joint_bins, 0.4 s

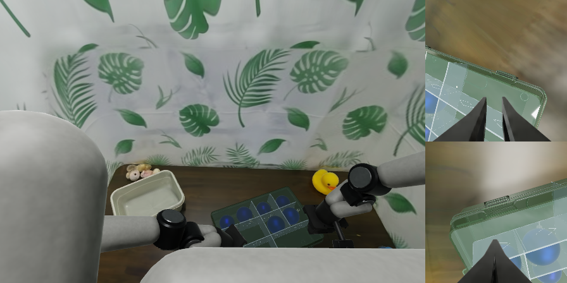R joints 52 146 34 -129 -41 -24 -15, 318 -231 83, -5 14 -99, -11 98 15, 0. L joints -26 52 -81 -113 -45 -8 -30, 236 -24 89, -11 -61 -78, -55 69 -47, 15. Torso joints 720. Base. Camera 62 60 708, 71 0 -71, 1 -100 0

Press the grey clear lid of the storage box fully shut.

134 136 127 132 131 134 134 0 132 123 130 136 127 127 128 0 128 128 128 128
